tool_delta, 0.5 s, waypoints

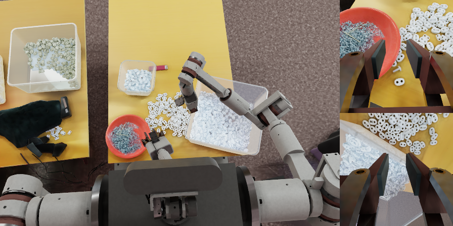R 73 1122 381, 11 99 7, -34 -3 94, 24. L -94 1206 286, -29 77 57, 91 3 42, 30. Camera 1302, -1 95 30, 100 1 0

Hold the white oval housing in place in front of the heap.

R597527531491490435499 L426507506508546490499
